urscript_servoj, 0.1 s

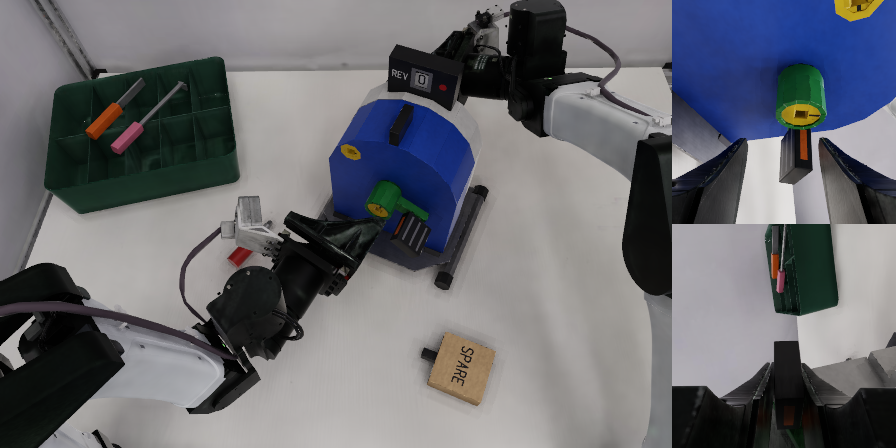R joints 12 134 101 8 -52 70, 529 -32 174, 39 89 -25, -9 -23 -97, 19. L joints -47 100 23 73 -19 -74, 306 12 148, 88 -46 -6, -9 -28 96, 50. Camera -3 6 703, 50 7 -86, 4 -100 -5
servoj([0.2158, 2.3327, 1.7674, 0.1416, -0.9004, 1.2274]) # right
rq_move(199) # right
servoj([-0.8221, 1.7408, 0.3993, 1.2659, -0.3388, -1.2961]) # left
rq_move(106) # left

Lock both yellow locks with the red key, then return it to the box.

servoj([0.2158, 2.3327, 1.7674, 0.1407, -0.9004, 1.2274]) # right
rq_move(198) # right
servoj([-0.7526, 1.6274, 0.2717, 1.2906, -0.2329, -1.0999]) # left
rq_move(110) # left
